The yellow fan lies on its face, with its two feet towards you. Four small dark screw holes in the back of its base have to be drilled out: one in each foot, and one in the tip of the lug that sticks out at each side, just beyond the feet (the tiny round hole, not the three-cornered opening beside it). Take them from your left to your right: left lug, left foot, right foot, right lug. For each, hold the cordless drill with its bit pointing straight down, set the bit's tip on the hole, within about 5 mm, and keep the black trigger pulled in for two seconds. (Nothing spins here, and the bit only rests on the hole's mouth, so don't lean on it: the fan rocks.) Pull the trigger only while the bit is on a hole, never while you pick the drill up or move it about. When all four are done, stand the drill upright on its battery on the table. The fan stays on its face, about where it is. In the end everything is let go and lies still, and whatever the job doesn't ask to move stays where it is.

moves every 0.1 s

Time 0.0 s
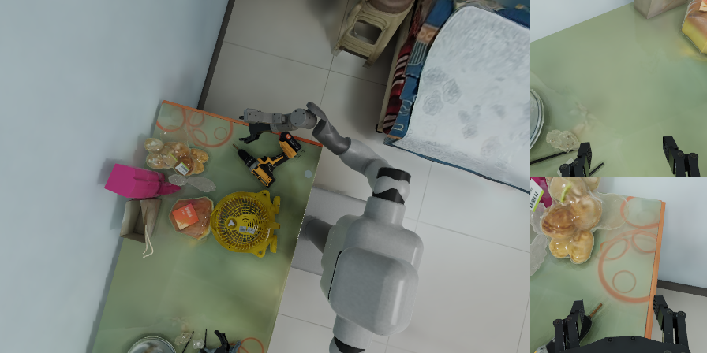C586 R484798317418557502502500600072e603789280 L455798128434557549562504578073e576777107

R509502496501497497500
R518505492502494493500
R527508489503492490500
R532509487503490488500
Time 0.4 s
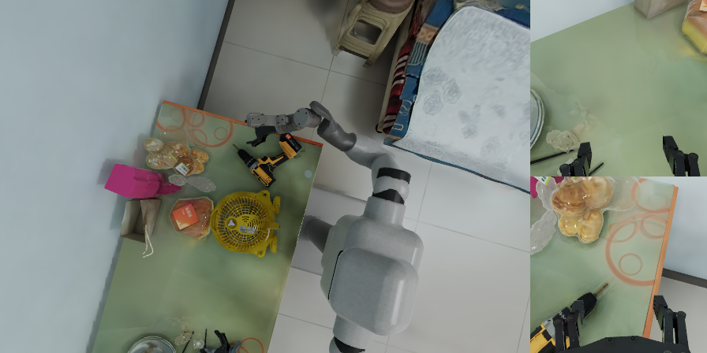C586 R492800313424565496493498600072e609785286 L455798128434557549562504578073e576777107

R521507492502494492500
R521507493503494492500
R529508487503491489500
R524507490503493491500
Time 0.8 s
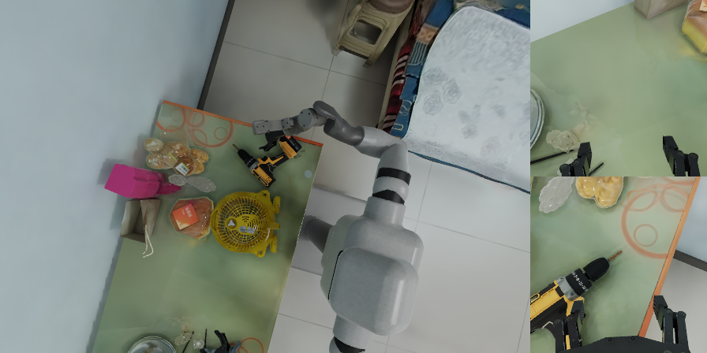C586 R501802309434575491482496598072e616779294 L455798128434557549562504578073e576777107

R525508491503493491500
R531509487503491488500
R524507491503493491500
R523509491503492491500
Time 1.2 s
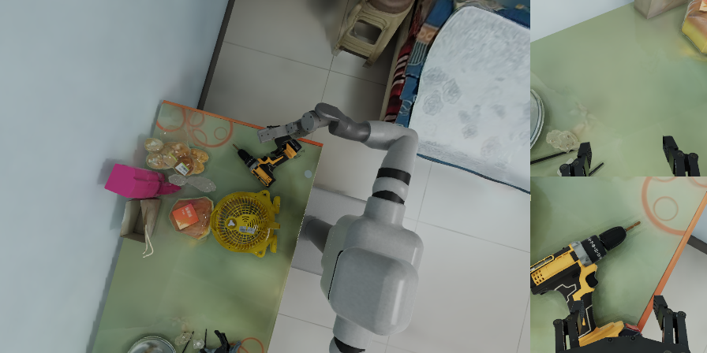C586 R511805304446583487471496595072e622772301 L455798128434557549562504578073e576777107

R529513487503490489500e514471523
R524511490503493491500e512473520
R520517491503494491500
R518521489503493491500
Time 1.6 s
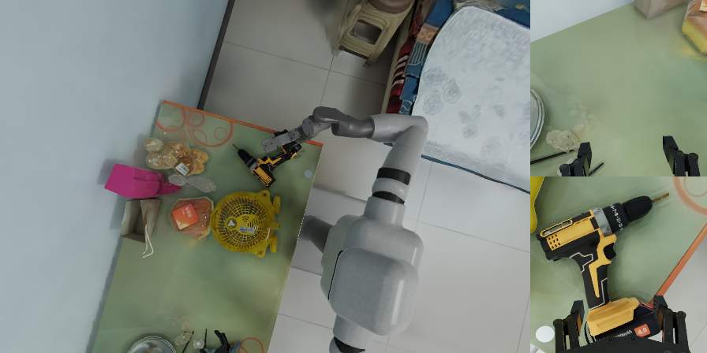C586 R520811300458590486460496592072e625763307 L455798128434557549562504578073e576777107

R516520490502494492500
R512515492501496495500
R506513495501498497500
R502513497e498496504
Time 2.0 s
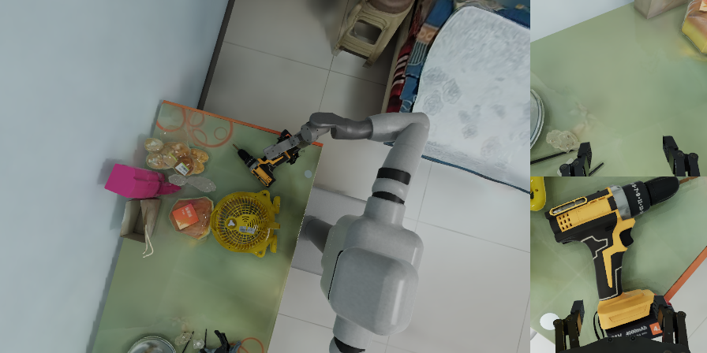C586 R524817297465592485455497589072e626761309 L455798128434557549562504578073e576777107

R499511498500499499500e498497504
R500510499
R499508499
R499506499
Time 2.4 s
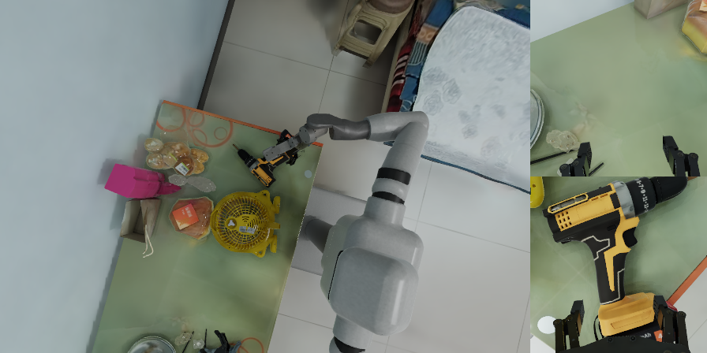C586 R524821296466593485455498589072e625761310 L455798128434557549562504578073e576777107

R499506499
R498506499500499499500
R498505499
R499502500
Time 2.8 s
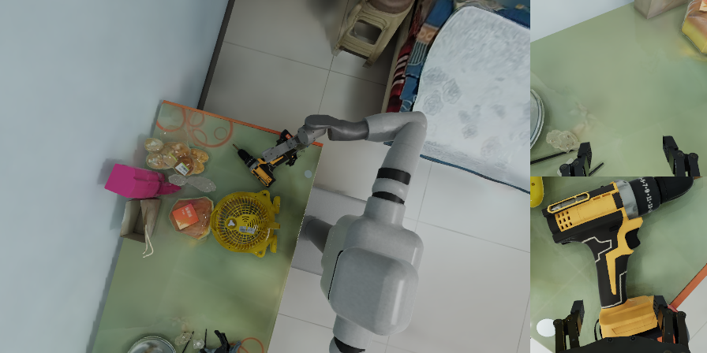C586 R523823296467593484454499589072e624762310 L455798128434557549562504578073e576777107

hold
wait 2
R495509498502500498500
R491517495504501496500
R488521493504501495500
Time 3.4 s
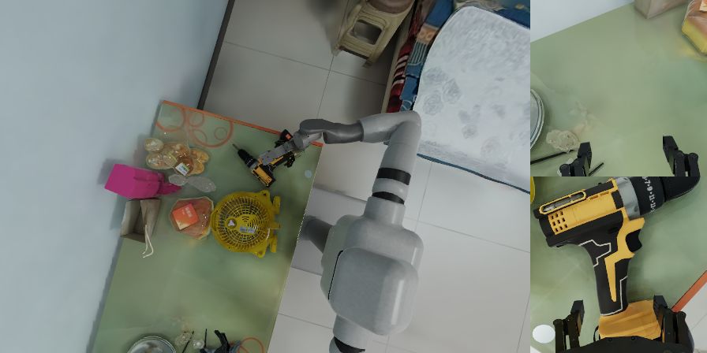C586 R522828295471595488455497589072e620764310 L455798128434557549562504578073e576777107

R487521493504500496500
R490516494502500497500
R493514494501500498500
R494513495
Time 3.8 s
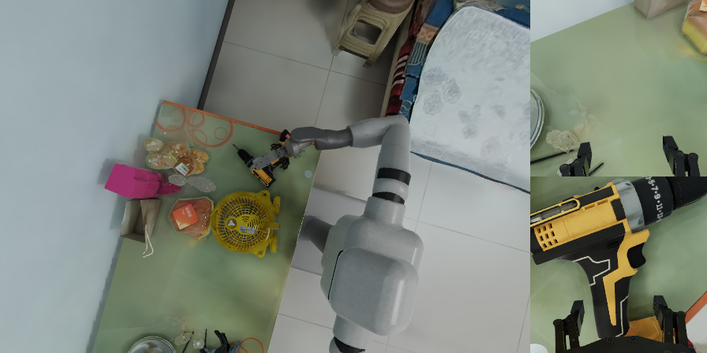C586 R519834294475596492454495589072e613769308 L455798128434557549562504578073e576777107

R495512495500501498500
R496510498
R497506496e496502499
R498505499e497499503
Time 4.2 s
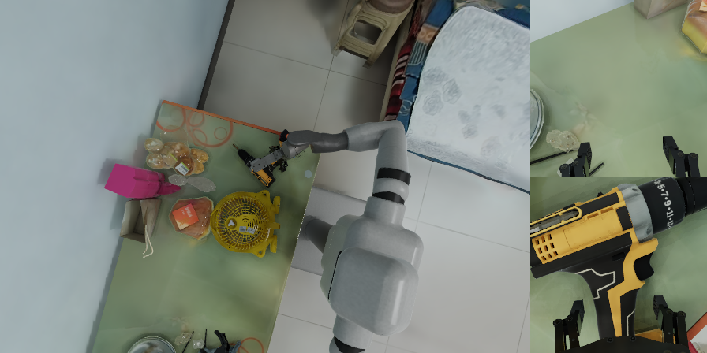C586 R517838292476597492455496589072e611773305 L455798128434557549562504578073e576777107

R498505501
R498506499501500499500
R497506498
R497506497
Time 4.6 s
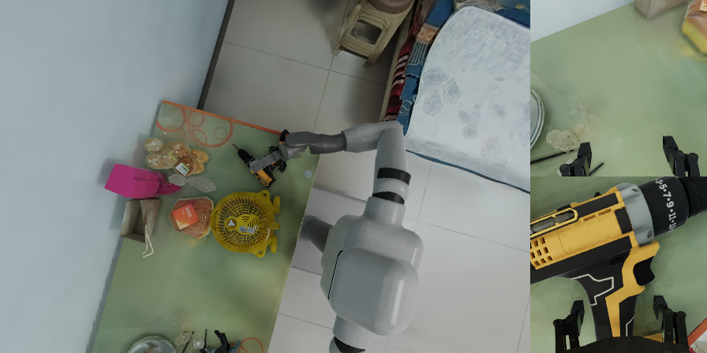C586 R517841292477597494455495589072e610774305 L455798128434557549562504578073e576777107

R498503499500500500460
R499501500500500500460
R499500500500500500460
R499500500500500500460
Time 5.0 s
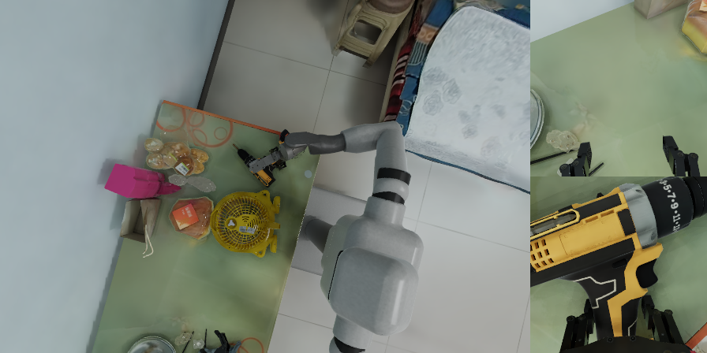C586 R516841292477597493455496589049e610774305 L455798128434557549562504578073e576777107

R499500500500500500460
R499500500500500500460
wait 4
R499489500499501502490
R499477499498501505490
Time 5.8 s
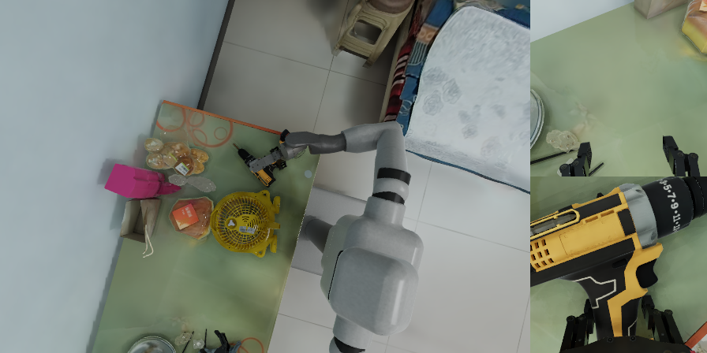C586 R517840292476597492456496590049e611774304 L455798128434557549562504578073e576777107

R495472499496502511490
R494474500494503515490
R496478499492505516490
R497479498491505517490
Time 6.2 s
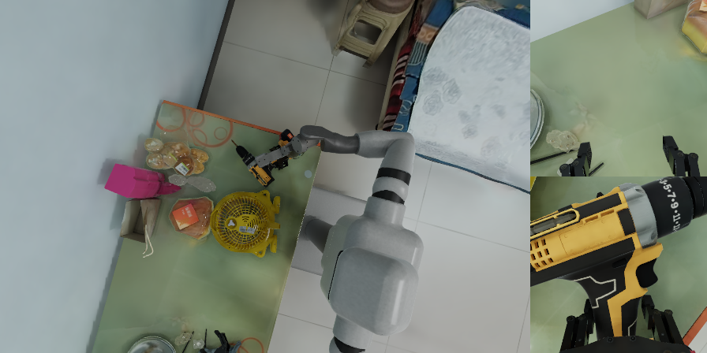C586 R515831291457589485461497592049e621776295 L455798128434557549562504578073e576777107

R496479498491505517490
R496480499490504517490
R495479499490504518490
R496479500490505517490
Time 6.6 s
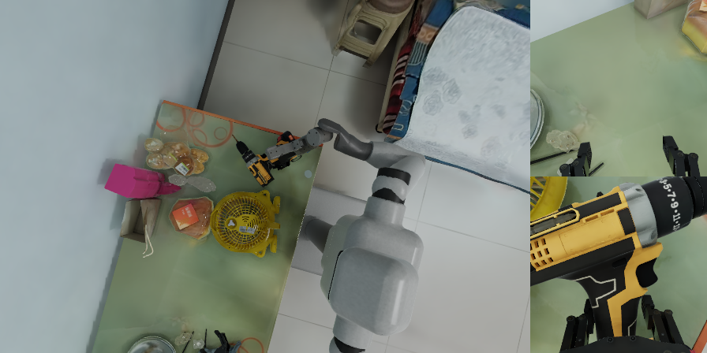C586 R513824290436573476467502594049e630778279 L455798128434557549562504578073e576777107

R496479499490504517490
R496479498490503517490
R496480498489503517490
R495480498489503517490
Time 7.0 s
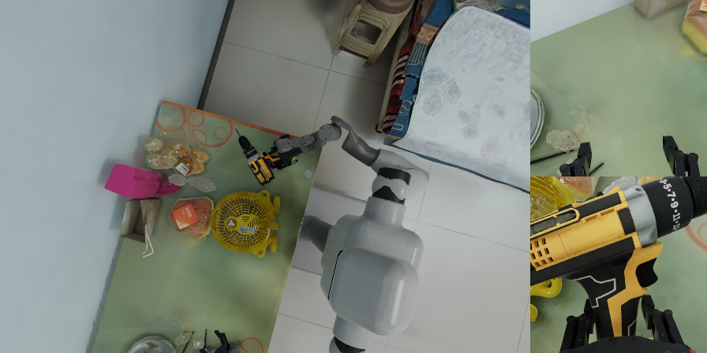C586 R511818289422555471470508595049e632779268 L455798128434557549562504578073e576777107

R495482499489502517490
R495484498489502517490
R495488499488502517490
R494488498488501518490e495503498
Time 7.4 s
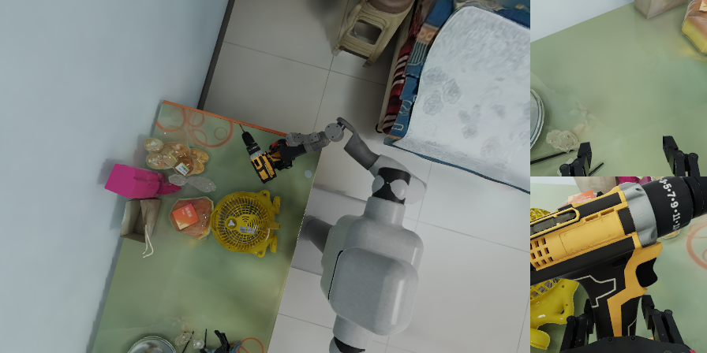C586 R510814288410527466470518594049e630781261 L455798128434557549562504578073e576777107

R494491499489501518490e495503506
R494494498489500517490
R495495498489499517490
R493493499489500517490e486507512
